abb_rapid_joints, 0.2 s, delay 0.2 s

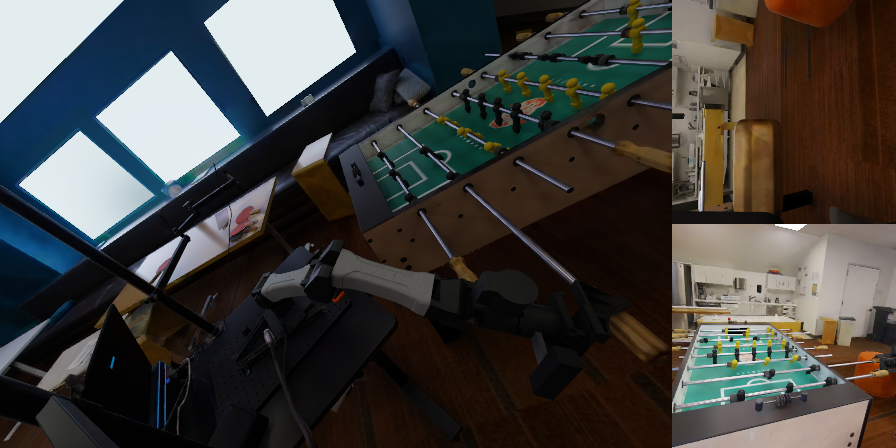R joints -62 169 138 5 -3 77, 391 -621 52, 47 -76 -44, -39 26 -88, 74. Camera 87 -716 613, 24 82 -51, 68 -52 -52
MoveAbsJ [-61.9,168.7,137.9,4.7,-3.3,77.3], vmax, fine, tool0;
g_MoveTo 74.0;

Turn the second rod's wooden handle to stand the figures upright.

MoveAbsJ [-61.5,165.6,124.8,28.6,-5.2,83.3], vmax, fine, tool0;
g_MoveTo 73.8;
